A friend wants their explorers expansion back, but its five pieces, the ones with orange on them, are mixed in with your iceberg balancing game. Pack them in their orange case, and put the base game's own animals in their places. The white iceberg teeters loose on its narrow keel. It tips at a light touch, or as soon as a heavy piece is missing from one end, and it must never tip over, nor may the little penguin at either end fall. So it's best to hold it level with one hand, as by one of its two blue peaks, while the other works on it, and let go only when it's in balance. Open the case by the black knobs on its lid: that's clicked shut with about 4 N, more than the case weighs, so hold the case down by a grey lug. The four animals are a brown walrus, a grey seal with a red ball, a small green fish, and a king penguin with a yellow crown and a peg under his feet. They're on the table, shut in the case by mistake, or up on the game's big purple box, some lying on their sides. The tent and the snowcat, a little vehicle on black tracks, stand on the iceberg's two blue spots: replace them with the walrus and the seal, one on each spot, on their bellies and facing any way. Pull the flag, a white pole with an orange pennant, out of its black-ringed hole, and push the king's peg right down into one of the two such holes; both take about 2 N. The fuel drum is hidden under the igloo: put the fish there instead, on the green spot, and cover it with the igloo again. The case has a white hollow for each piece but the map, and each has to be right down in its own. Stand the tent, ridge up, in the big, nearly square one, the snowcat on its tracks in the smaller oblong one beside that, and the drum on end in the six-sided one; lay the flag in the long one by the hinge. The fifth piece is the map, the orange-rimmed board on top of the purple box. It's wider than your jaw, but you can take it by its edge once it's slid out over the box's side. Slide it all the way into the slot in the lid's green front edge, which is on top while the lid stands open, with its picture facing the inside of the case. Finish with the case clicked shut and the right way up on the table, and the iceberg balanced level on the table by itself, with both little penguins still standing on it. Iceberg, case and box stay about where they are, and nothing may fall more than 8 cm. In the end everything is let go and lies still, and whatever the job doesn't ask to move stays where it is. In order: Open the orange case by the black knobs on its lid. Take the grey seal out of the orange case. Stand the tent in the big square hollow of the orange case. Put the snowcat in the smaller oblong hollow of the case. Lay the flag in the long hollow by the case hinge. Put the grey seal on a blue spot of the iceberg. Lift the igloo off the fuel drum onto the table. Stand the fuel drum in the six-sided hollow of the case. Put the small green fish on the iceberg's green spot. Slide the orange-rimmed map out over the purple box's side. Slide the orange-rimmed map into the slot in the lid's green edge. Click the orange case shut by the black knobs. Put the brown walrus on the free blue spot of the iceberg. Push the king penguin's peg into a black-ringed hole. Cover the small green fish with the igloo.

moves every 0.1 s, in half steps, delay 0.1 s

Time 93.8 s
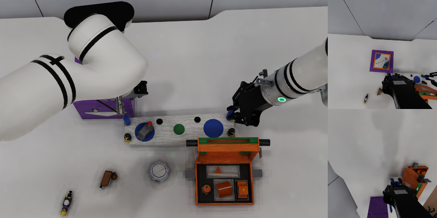C572 R538721319458591497504499400013e587628273 L484702323498598518599500511022e455595271

L482506516498496500500
L488506511
L491504509
L491504507
L491504507
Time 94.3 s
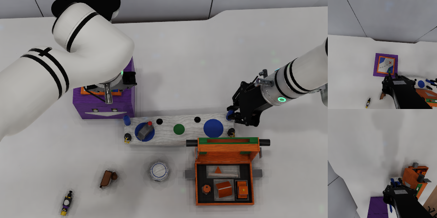C572 R538721319458591497504499400013e587628273 L480703327497598517599500513022e456598271

L493504507
L493504507
L495502503
hold
L503500496
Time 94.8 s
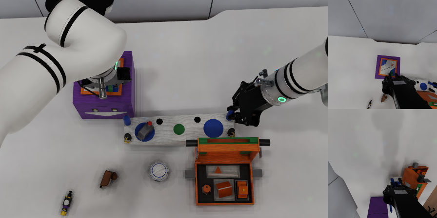C572 R538721319458591497504499400013e587628273 L477704329497598517599501513022e456600271

L503500496
L503500496
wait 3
L500506500
L500512500
L499520504
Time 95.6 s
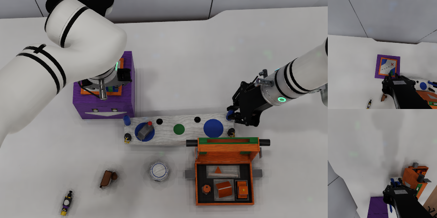C572 R538721319458591497504499400013e587628273 L478704329497599517599500513022e456600271

L499524506
L499518504
L502510502
L501504504500500500478
L502502502500500498478
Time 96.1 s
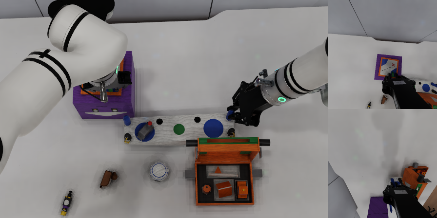C572 R538721319458591497504499400013e587628273 L477708329497599517599500513017e457604271

L502500500500500500489
L500500502502500500495
L500498502502500500495
L500498502500500500495
L498492502
